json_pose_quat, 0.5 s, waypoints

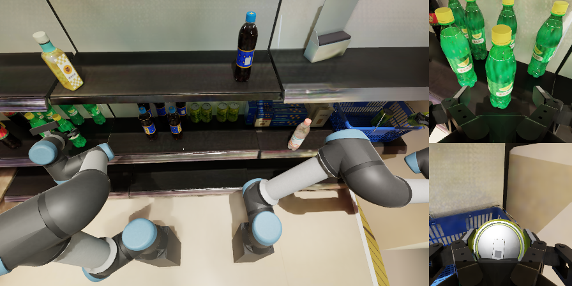R 396 -1018 293, 84 -41 -35, -43 -90 3, 63. L 435 650 191, 74 36 -57, 44 -90 1, 85. Camera -168 -19 960, 57 -4 -82, -5 -100 2
{"right": {"position": [0.396, -1.018, 0.293], "rotation": [0.135, 0.802, -0.172, 0.556], "gripper": 0.063}, "left": {"position": [0.435, 0.650, 0.191], "rotation": [0.102, -0.863, -0.203, -0.452], "gripper": 0.085}}

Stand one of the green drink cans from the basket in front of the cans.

{"right": {"position": [0.346, -0.845, 0.296], "rotation": [0.130, 0.845, -0.199, 0.478], "gripper": 0.023}}
